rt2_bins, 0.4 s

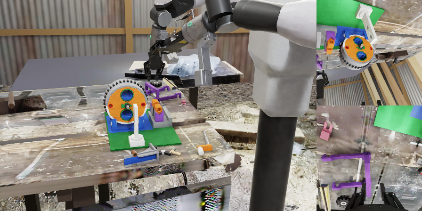R 421 -286 109, 12 -16 -98, 93 38 5, 27. L 430 104 297, 60 -62 -50, 78 58 22, 23. Camera 489 1137 531, -6 -93 -36, -100 6 0

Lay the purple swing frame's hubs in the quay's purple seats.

0 127 118 117 110 135 132 152 132 125 130 134 139 160 174
